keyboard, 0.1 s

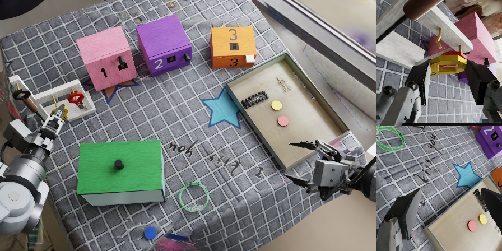R 228 816 274, -69 58 43, 15 -46 87, 70. L -311 831 400, 8 44 90, 56 -76 32, 40. Camera 987, 0 92 40, 100 0 0

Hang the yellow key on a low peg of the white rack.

R> a1 r1 L> d1 s1 x11
